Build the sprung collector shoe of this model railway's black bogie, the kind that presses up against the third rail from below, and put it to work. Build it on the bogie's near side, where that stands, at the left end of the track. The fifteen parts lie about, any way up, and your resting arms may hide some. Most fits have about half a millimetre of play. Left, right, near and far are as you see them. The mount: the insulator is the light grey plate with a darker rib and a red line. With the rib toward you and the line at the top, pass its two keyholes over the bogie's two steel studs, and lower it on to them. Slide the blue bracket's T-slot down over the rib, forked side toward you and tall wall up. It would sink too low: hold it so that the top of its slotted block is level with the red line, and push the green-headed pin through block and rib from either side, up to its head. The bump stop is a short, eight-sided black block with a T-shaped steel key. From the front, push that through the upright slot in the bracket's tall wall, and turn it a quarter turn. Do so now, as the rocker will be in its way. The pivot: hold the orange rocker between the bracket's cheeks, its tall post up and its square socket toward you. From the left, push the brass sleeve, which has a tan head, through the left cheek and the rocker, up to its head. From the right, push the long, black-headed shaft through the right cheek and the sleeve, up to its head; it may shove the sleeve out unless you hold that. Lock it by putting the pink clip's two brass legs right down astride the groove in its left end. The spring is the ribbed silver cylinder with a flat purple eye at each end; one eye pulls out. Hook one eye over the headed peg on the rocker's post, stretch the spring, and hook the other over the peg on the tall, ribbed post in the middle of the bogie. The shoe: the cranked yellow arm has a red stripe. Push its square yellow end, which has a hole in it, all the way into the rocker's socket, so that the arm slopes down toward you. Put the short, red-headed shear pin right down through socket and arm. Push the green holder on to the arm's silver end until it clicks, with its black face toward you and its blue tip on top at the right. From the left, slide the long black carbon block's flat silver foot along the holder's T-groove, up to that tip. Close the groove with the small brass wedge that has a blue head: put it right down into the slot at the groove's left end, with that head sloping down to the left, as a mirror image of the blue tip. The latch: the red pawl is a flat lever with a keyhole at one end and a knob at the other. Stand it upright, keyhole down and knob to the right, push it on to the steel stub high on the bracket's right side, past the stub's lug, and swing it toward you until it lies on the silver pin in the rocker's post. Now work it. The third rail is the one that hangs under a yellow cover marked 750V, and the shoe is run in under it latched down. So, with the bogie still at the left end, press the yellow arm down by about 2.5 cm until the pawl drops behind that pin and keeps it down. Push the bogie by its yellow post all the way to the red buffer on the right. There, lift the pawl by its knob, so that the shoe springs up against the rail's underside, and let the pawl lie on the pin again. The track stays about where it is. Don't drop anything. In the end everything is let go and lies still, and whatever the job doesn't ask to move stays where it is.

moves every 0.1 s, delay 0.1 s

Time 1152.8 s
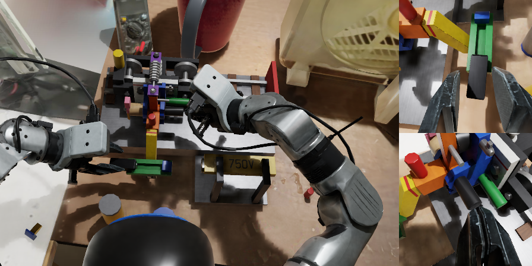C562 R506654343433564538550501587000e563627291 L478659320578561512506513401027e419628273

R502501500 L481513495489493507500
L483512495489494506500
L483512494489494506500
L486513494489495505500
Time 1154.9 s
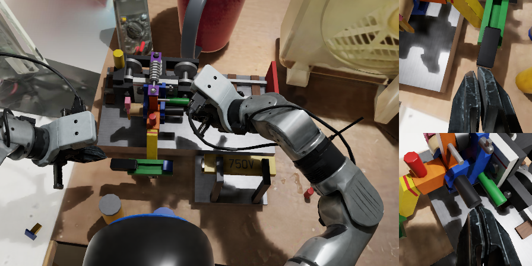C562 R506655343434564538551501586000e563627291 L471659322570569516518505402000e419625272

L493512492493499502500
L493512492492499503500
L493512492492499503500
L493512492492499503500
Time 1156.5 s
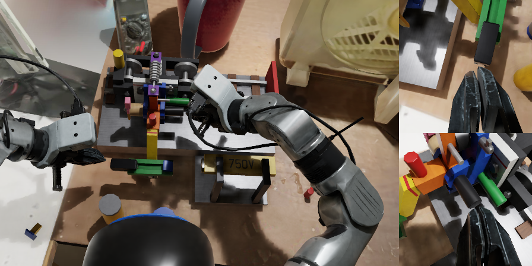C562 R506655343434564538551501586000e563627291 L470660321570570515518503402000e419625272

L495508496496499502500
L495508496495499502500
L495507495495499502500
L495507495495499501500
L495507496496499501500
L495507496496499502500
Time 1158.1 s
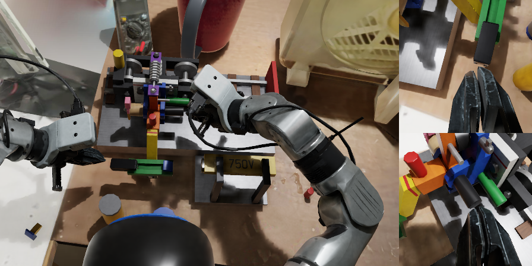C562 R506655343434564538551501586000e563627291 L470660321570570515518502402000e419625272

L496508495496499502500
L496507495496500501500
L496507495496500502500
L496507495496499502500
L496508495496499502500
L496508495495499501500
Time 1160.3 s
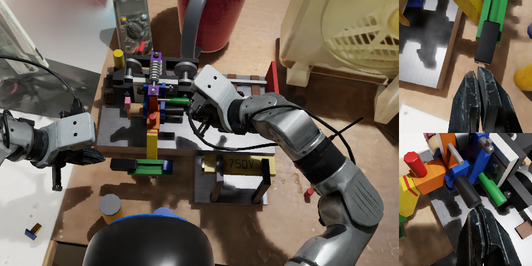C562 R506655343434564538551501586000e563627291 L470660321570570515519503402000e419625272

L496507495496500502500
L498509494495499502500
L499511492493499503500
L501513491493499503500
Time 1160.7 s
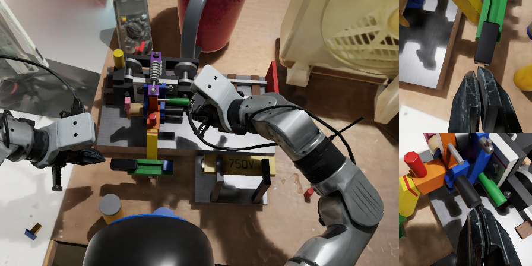C562 R506655343434564538551501586000e563627291 L470660321569571515519502402000e419625272

L502513490492499502500
L503510491493499502500
L505509492494499502500
L505507493495499502500
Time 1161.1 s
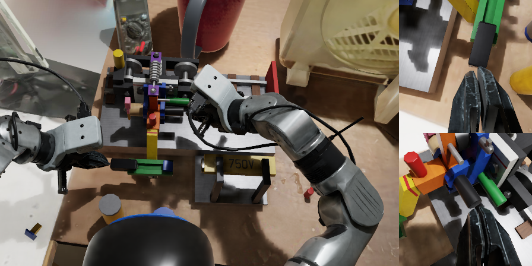C562 R506655343434564538551501586000e563627291 L472662320568572513519500402000e419625273

L506507494495499501500
L506506495496499501500
L506506495496500501500
L506505495496500501500
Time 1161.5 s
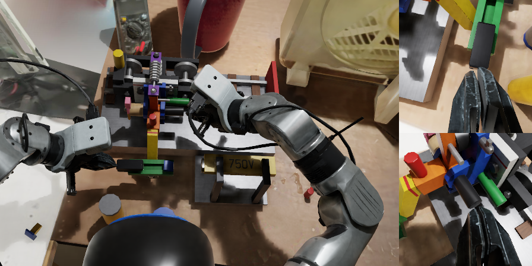C562 R506655343434564538551501586000e563627291 L475662319568572513520499402000e420626274

L506505495496500501500
L506505495496499501500
L506505495496499502500
L506504495497500502500
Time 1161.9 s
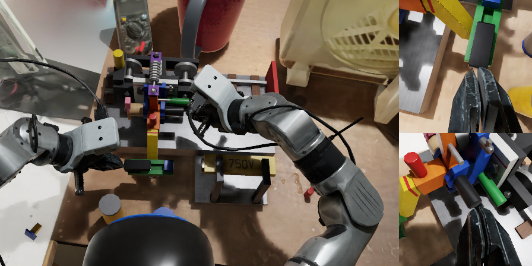C562 R506655343434564538551501586000e563627291 L479662319568572513520499402000e421626276

L506504495497500502500
L505505495496500501500
L505505495496499501500
L502505496496499501500
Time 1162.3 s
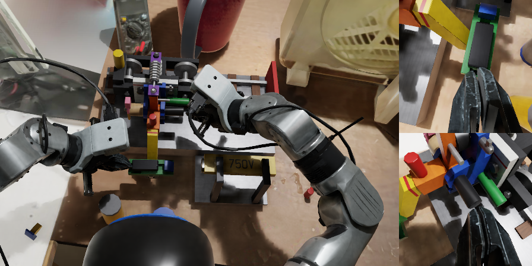C562 R506655343434564538551501586000e563627291 L482662319568572512519499402000e422626278

L502505496497500502500
L503505496497500502500
L502505496497500502500
L500505495496500501500
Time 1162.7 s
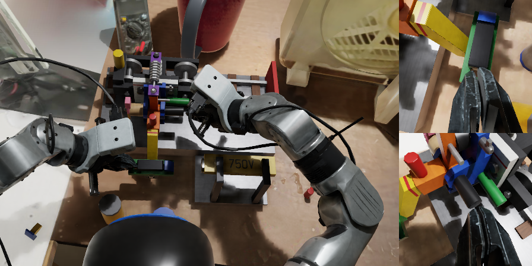C562 R506655343434564538551501586000e563627291 L484662319568572513519499402000e423626280

L498505496497500501500
L497505496497500501500
L497506496497500502500
L497506496497500501500
L497506496497500501500
L497506496496500502500
L497505496497500502500
L496506496497500502500
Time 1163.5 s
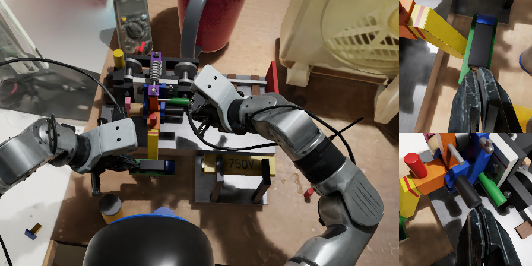C562 R506655343434564538551501586000e563627291 L485661319568572512519499402000e423626280

L496506495496500501500
L496506496496499501500
L496506496497499501500
L496506495497500502500
L496506496497500502500
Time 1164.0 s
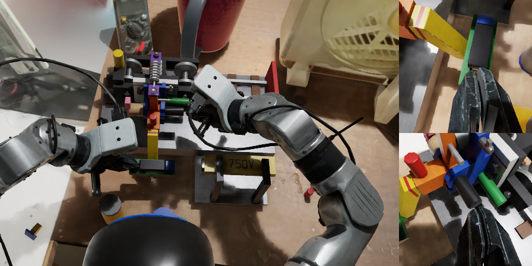C562 R506655343434564538551501586000e563627291 L485661319568572513520499402000e423626280

L497506496496500502500
L496506496497500502500
L496506496497500502500
L496506496497500501500
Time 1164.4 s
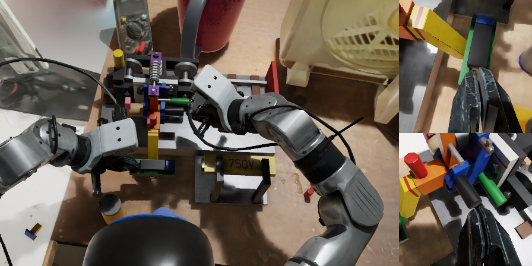C562 R506655343434564538551501586000e563627291 L485661319568572513520499402000e423626280

L496506496497500501500
L496506496497500501500
L496506496497500502500
L496506496496500502500
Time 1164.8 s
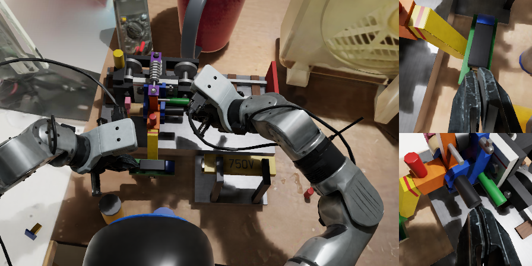C562 R506655343434564538551501586000e563627291 L485661319569572513520499402000e423626280

L496506496496500502500
L493504496496500502500
L489502496497499502500
R498500500 L484499497497499502500
R495500500 L482496498
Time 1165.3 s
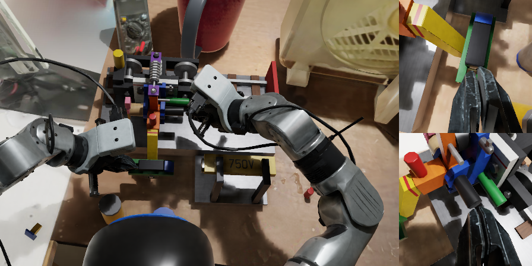C562 R506655343434564538551501586000e563627291 L483661318568572512519498402000e423625279

R493500500 L479492498
R492499500 L476490498
R491498500 L483495498
R489497499 L491500498
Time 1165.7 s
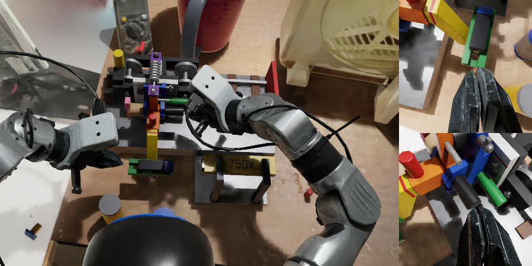C562 R506656344435566539552500585000e562627292 L477657318568572512520498402000e421624276

R487496498500498502500 L496504498497500501500
R486496498500497502500 L496504498
R489496498500497502500 L496505498
R491496498501497502500 L496505498497499501500
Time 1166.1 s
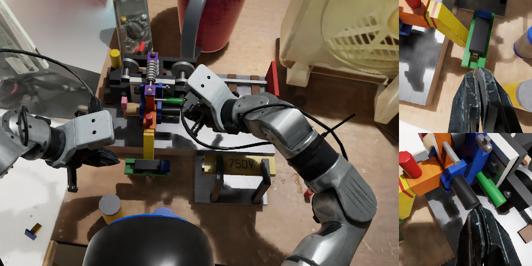C562 R504656344436566539552501585000e561628293 L477656318568572512519498402000e421623275

R493496498501498502500 L496505498497499501500
R493496498 L496505498497499501500
R493496498 L496505497497499501500
R493496497501497502500 L496505497497499501500
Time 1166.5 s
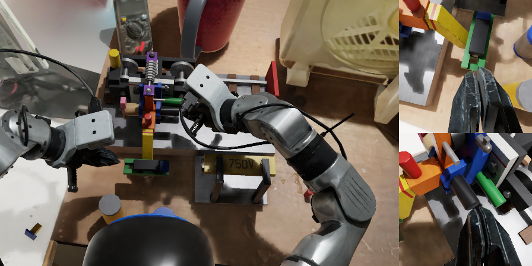C562 R504656344436566539552501585000e561628293 L477656318568572512519498402000e421623275

R493496498501497502500 L495505497497499501500
R493496498 L496506497497500501500
R494496498 L496506497496500501500
R494497499 L496506497496499501500
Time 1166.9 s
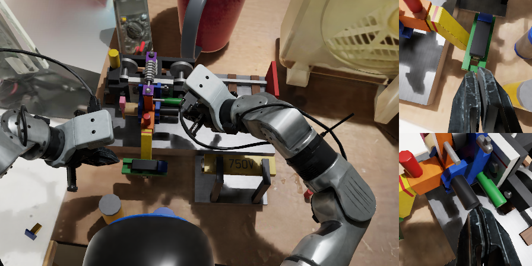C562 R504656344435566539552501585000e561628293 L477656318569572512519499402000e421623275

R494497499 L496506497496499502500
R494497499 L495506497497499502500
R494496499 L495507497497499502500
R494497499 L496506497497499501500
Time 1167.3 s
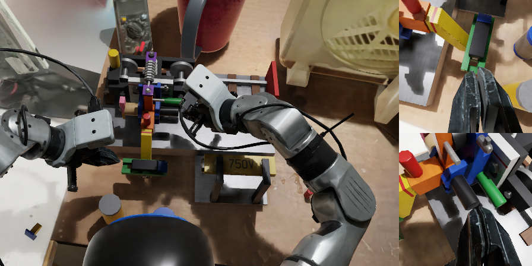C562 R504656344435565539552501586000e561628293 L477655318569572512519498402000e421623275

R496497499 L496506497496499501500
R496497499 L496506496496500501500
R496497499 L495506497496499502500
R497497499 L496506497497499502500
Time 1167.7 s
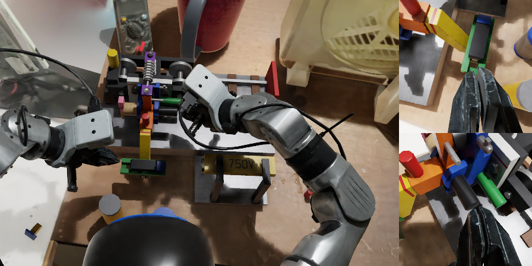C562 R503656344435565539551501586000e561628293 L477656318569572512519498402000e421623275

R497497499 L496506497497499501500
R496497499 L496506497496499501500
R497497499 L496506497496499501500
R497497499 L496506497497499502500
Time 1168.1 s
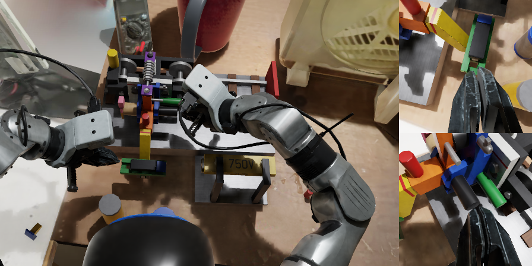C562 R503656344435565539551501586000e561628293 L477656318569572512519498402000e421623275

R497497499 L495506497497499502500
R497497499 L496506497496499502500
R496497499 L508501497501507494538
R495498499 L521496498506515487538
R495498499 L527492498511520481528
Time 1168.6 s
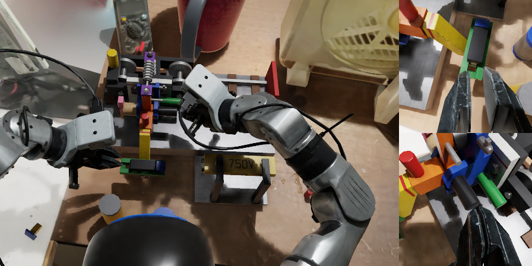C562 R503655344434565538551501586000e561628293 L479655318572568510515499401020e421624276

R495497499 L526489498513520481509
R501495499 L521488496515519481500
R507493499 L518487495516519481500
R514486493 L512489493518517481500
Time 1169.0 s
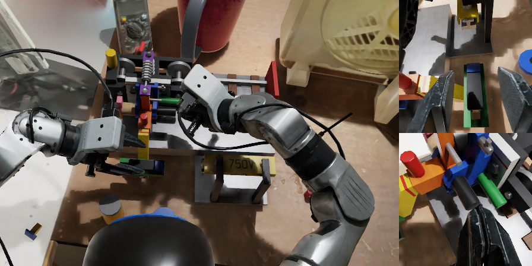C562 R503655343433564538550501587000e561627293 L489651318588547500492516402038e422631278

R521481490 L508489491520516482500
R524480487501501506540 L503491489524514485500
R522481486502499513540 L500493488526512486500
R528480488507498522540 L497496488528510490500e501521494
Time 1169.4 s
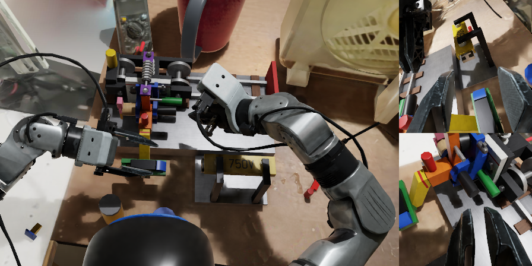C562 R509649340430560538549503587020e566625287 L493646315596526493482544412038e423638279

R532476489511496528540 L495498488530508492500e501520494
R535474490516494528538 L494499488532506496500
R533472491520492527523 L493501488532504499500
R531477494518494520508 L494504488532503503500
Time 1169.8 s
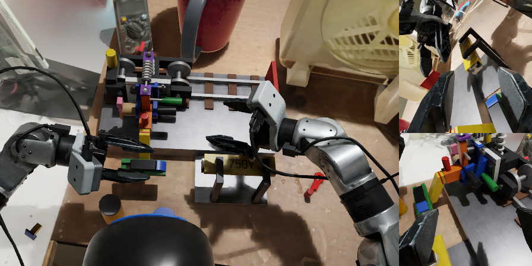C562 R519644334413532537541508591077e575629274 L492643312598517493483575436038e423644277

R527483495515496515500 L493506489531501505500
R517491498508499507500 L492507490531500507500
R510497501503501503500 L492507491531499509500
R505500502 L490508493530498511500
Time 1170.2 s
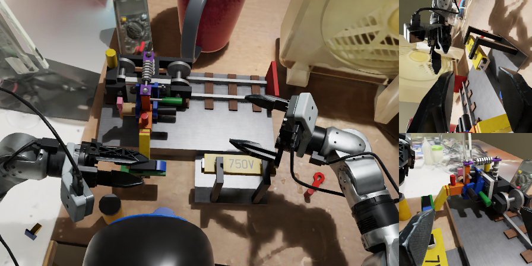C562 R526639332407511535535499594081e576632270 L490642309598521500480594471038e422644274

R505502502 L489509495530497513500e494504485
R504502502 L486511496529495514500e494505482
R504502502498502500500 L483511498528494515500
R504503502498502500500 L478514499527492518500
